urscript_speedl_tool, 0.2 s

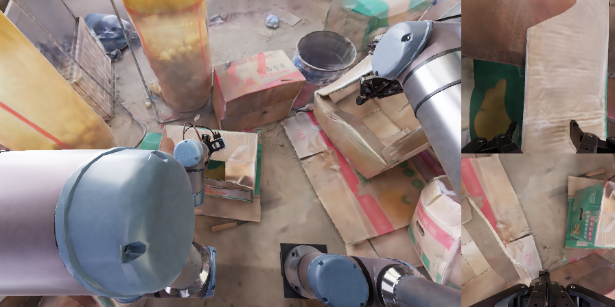R 378 440 378, -14 98 15, -99 -15 6, 0. L -109 741 351, 6 90 43, 11 -43 89, 70. Camera 945, -1 91 42, 100 1 0

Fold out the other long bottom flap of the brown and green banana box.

speedl(in_tool([0.000, 0.000, 0.000, 0.00, 0.00, 0.00]), a=5) # right
rq_move(255) # right
speedl(in_tool([0.000, 0.042, -0.026, -0.05, 0.01, 0.01]), a=5) # left
rq_move(51) # left
